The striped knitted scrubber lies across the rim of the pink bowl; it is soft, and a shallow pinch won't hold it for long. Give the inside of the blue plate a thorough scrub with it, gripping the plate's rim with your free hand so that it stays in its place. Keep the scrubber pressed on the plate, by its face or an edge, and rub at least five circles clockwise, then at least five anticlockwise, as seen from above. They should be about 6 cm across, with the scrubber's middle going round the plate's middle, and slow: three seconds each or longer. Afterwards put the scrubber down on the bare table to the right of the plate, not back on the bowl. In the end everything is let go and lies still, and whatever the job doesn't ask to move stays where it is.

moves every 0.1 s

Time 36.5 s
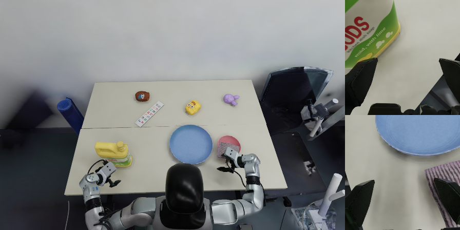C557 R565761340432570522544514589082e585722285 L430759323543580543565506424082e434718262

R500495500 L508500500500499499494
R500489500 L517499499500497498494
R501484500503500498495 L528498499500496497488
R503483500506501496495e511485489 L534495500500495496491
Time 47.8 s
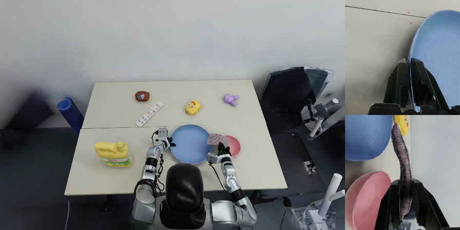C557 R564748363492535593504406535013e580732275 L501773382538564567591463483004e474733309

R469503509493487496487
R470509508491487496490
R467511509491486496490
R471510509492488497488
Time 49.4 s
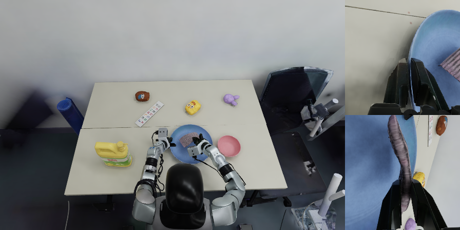C557 R531759374457560567470420552010e571727300 L501773382538564567591463484004e474733309

R490503503498497500490
R490503504498496500490
R492502503499497500490
R494500502
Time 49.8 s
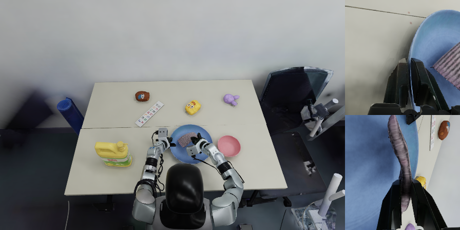C557 R529760375455562564468422553010e569727302 L501773382538564567591463484004e474733309

R496499501
R497498502
R497498502
R497498502
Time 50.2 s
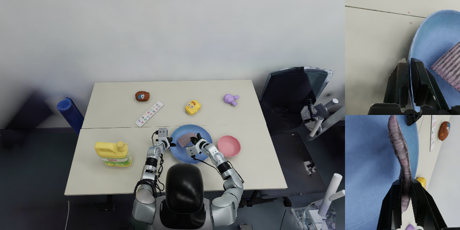C557 R529760375455562564468421553010e569727302 L501773382538564567591463484004e474733309

R498498502
R498498501
hold
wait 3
R506504503
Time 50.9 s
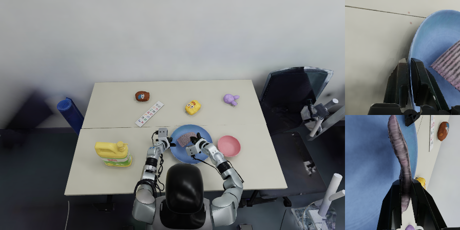C557 R528760375454561564468421552010e569726303 L501773382538564567591463484004e474733309

R512508506
R517512505
R520514502
R520513499
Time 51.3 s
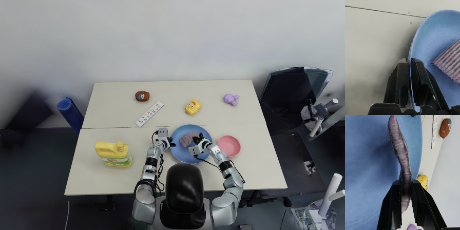C557 R533763377454561565468421552010e569726303 L501773382538564567591463484004e474733309

R520513496
R520512492
R519510488
R516509485
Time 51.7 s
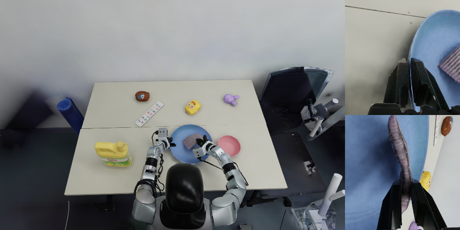C557 R538765374453560565469420551010e572726301 L501773382538564567591463484004e474733309

R514508483
R510507482
R508506481
R504505481
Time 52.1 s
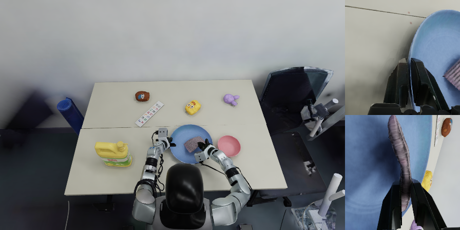C557 R539766369453559566469419550010e576727296 L501773382538564567591463484004e474733309

R501504480497501499490
R497504482
R495504483
R492504486
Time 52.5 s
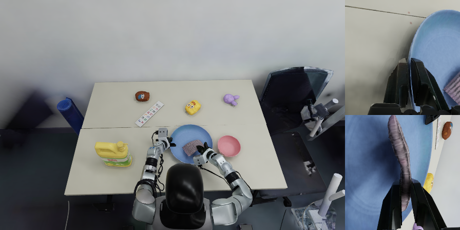C557 R537766364453560565470420552010e577728292 L501773382538564567591463484004e474733309

R490503488
R487503492
R485503494
R485504497
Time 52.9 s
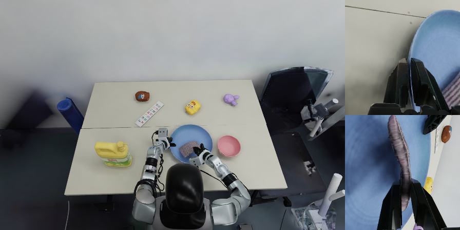C557 R531765362453560565470420552010e575730291 L501773382538564567591463484004e474733309

R486504500
R488504505
R489504508
R493506511
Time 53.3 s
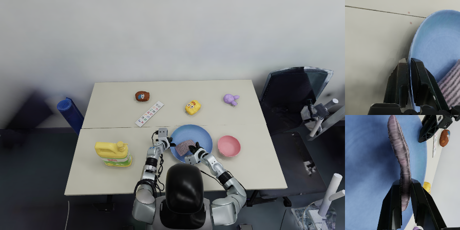C557 R526765364452560564470420552010e572731295 L501773382538564567591463484004e474733309

R495506512
R499507514
R501506515
R505507514
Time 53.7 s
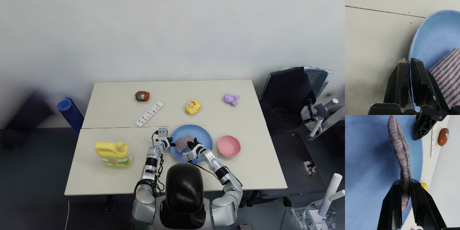C557 R524764371453560565469420551010e568730299 L501773382538564567591463484004e474733309

R508509513
R510508511
R512507511
R515507509
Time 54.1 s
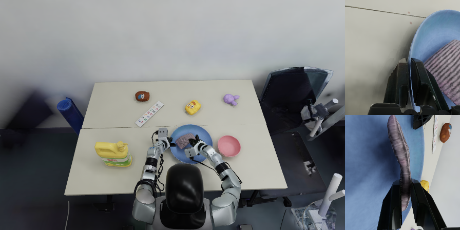C557 R527765375453560565469420552010e567728303 L501773382538564567591463484004e474733309

R518506507
R520506503
R522505501
R523505498
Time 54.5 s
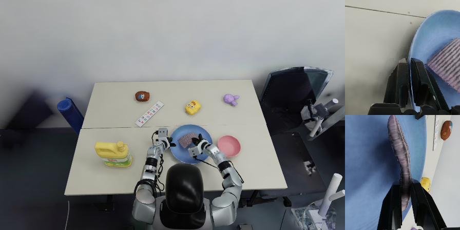C557 R532766376452560564469420551010e568726304 L501773382538564567591463484004e474733309

R524505496
R523505492
R521505489
R517505485
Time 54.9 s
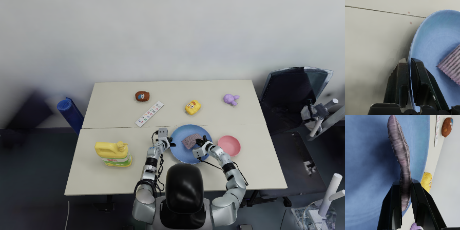C557 R537766374452560564469420551010e572726301 L501773382538564567591463484004e474733309

R515505484
R510505482
R508504482
R504504481
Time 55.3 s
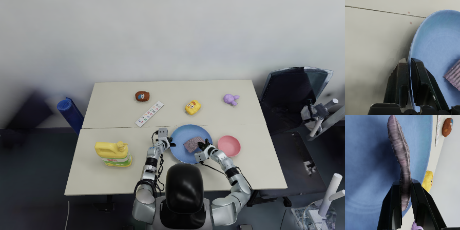C557 R539766369453559565469420551010e576727296 L501773382538564567591463484004e474733309

R501504481
R497504482
R495503483
R492503486
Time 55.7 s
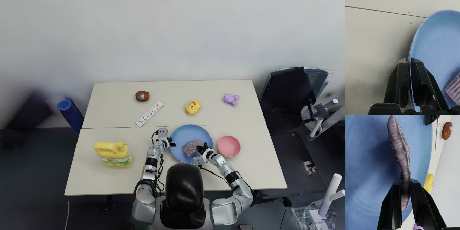C557 R537766364452560565470420552010e577728292 L501773382538564567591463484004e474733309

R490503488
R488503493
R486503494
R485504498
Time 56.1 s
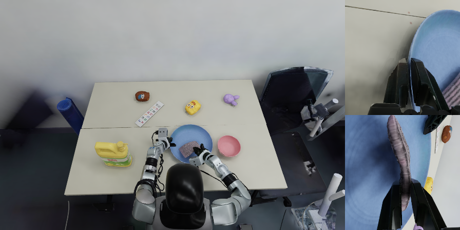C557 R531765362453560564470420553010e576730291 L501773382538564567591463484004e474733309

R485504501
R487504505
R491505508
R494505511
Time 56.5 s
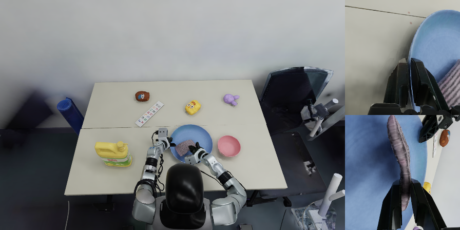C557 R526765364452560564470420552010e572731295 L501773382538564567591463484004e474733309

R496506513
R499506514
R500506515
R504507515
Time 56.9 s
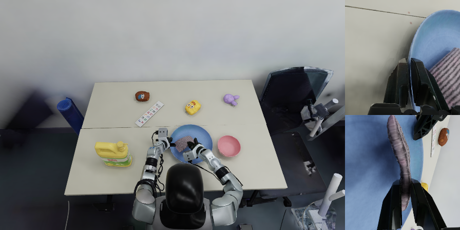C557 R524764371453560565469420551010e569730299 L501773382538564567591463484004e474733309

R507509513
R511508511
R513507510
R516507508
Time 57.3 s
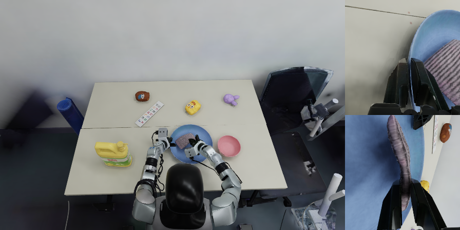C557 R527765375453560564469420552010e567728303 L501773382538564567591463484004e474733309

R518506507
R521505504
R523505502
R523505498
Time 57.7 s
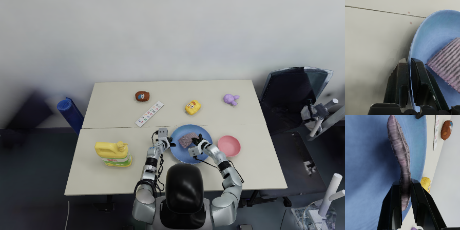C557 R532766376452560564469420552010e568726304 L501773382538564567591463484004e474733309

R523505496
R522505492
R520505489
R517505485
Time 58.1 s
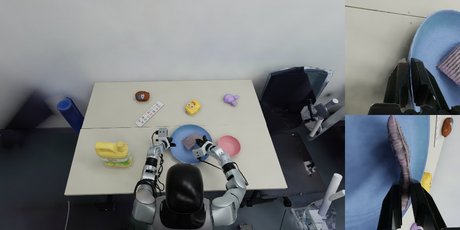C557 R537766374452560564469420551010e572725301 L501773382538564567591463484004e474733309

R515505484
R511504482
R508504482
R506504487
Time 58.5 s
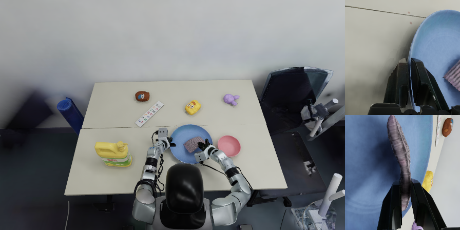C557 R539766369453560565469420551010e576726296 L501773382538564567591463484004e474733309

R503504488
R502504488
R502504487
R503504491
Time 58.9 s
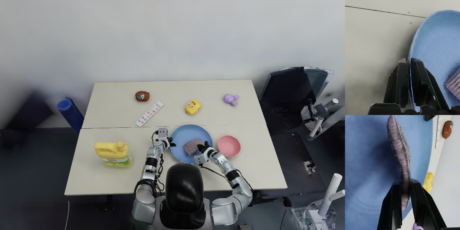C557 R538766366452560565470420552010e577727293 L501773382538564567591463484004e474733309

R503504493
R501504493
R500504492
R500504491
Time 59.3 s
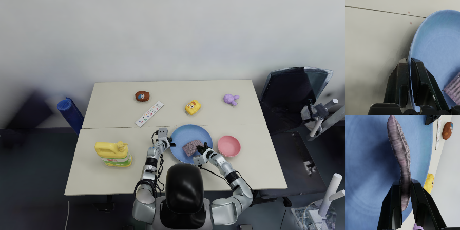C557 R537766364453560564470420552010e577728292 L501773382538564567591463484004e474733309

R501504493
R503504495
R504504497
R504504498
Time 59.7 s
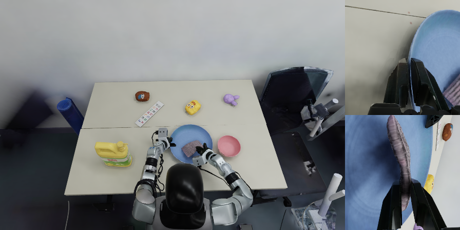C557 R536766363453560564470420552010e578728291 L501773382538564567591463484004e474733309

R505504498
R505504498
R504504498
R504504499
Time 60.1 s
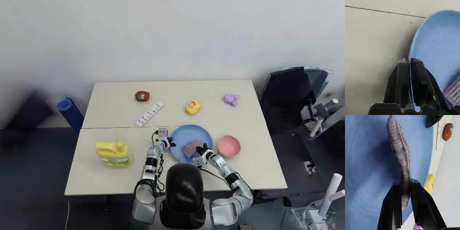C557 R536766363453560564470420552010e578728291 L501773382538564567591463484004e474733309

R503503499
R502503499
R502502499
R502502499
R502502499
R502502499
R501502499
R501502500
R501501500
hold
R495501497
R490500494
R484500494
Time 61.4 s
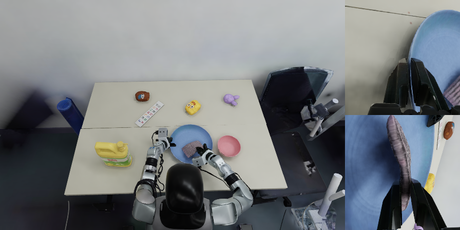C557 R536766362455561565470421553010e577729291 L501773382538564567591463484004e474733309

R479499495
R475500498
R474499500500497500491
R475499503500497501491
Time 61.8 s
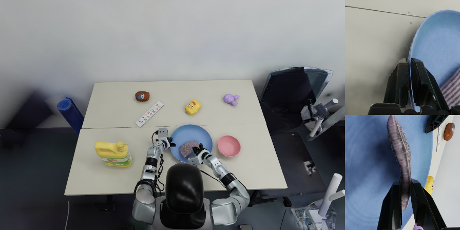C557 R531766363456561565470421553010e574731292 L501773382538564567591463484004e474733309

R478499507
R482499511
R484499513
R488499515
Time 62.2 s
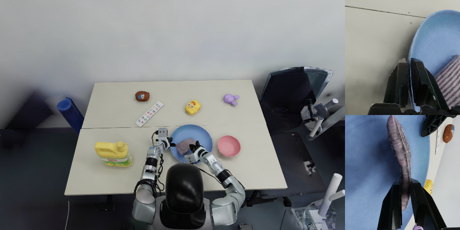C557 R527766367456562565469421553010e571731296 L501773382538564567591463484004e474733309

R490500516
R495500516
R498500516 L501501498
R503499516 L503501498
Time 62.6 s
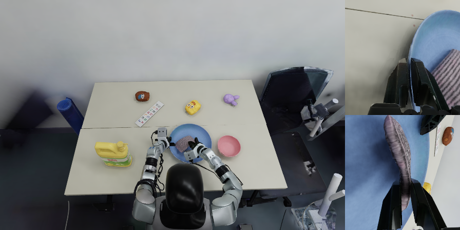C557 R526766371454562563467421552010e568729300 L499773383536564568592464485004e474733309

R507499517 L503501497
R512499515 L504501497
R517499514501503500490 L504501497
R519499510 L503501497
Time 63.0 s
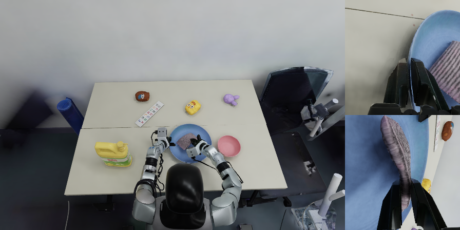C557 R530766376453561564468421552010e568727303 L499773382536564568592464485004e473733309

R517499504 L503501498
R517499501 L503501499
R517499498
R515500494
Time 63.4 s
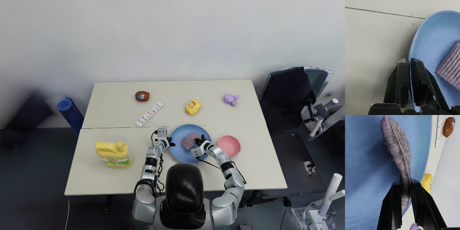C557 R536766376454561565468421552010e570725302 L500773382537564567592463484004e473733309

R514500491
R511500487
R508500485
R503500483
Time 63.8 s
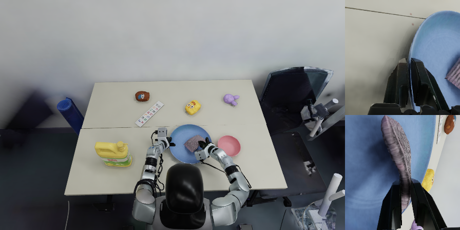C557 R541767371455560566469420552010e575726298 L500773382537564567592463484004e473733309

R500500482
R495499482
R491499482
R486499483
